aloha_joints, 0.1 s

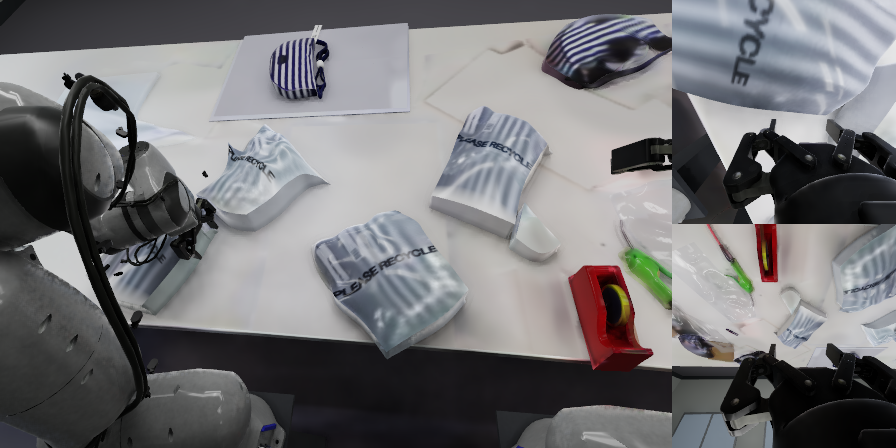R joints -3 -63 -6 -160 -2 126 -9, 349 -345 408, 49 1 -87, -2 100 0, 88. L joints 10 13 12 -145 -5 158 127, 419 482 45, -1 2 -100, 98 -21 -1, 89. Camera -6 -7 838, 51 16 -84, 9 -99 -13
[0.174, 0.229, 0.212, -2.536, -0.079, 2.753, 2.215, 1.00, -0.048, -1.106, -0.104, -2.794, -0.033, 2.194, -0.152, 1.00]

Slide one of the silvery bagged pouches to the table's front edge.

[0.227, 0.282, 0.189, -2.479, -0.141, 2.746, 2.302, 1.00, -0.048, -1.106, -0.104, -2.794, -0.033, 2.194, -0.152, 1.00]
